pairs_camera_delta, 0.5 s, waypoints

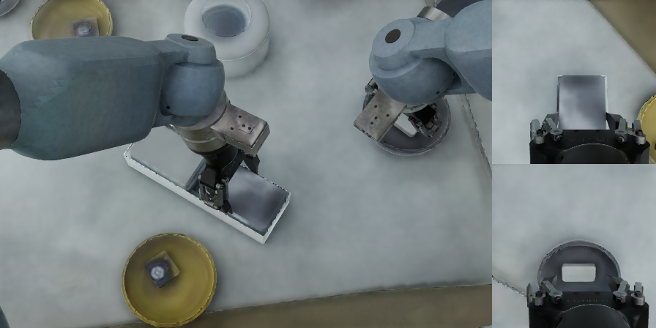R 244 -78 1039, 18 12 98, -76 -61 22, 76. L -6 42 1000, 22 46 86, -52 80 -30, 71. Camera 1011, 0 -35 -94

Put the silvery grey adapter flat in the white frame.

R: grip=+1 | L: position x=+0 y=+0 z=+1 grip=+13
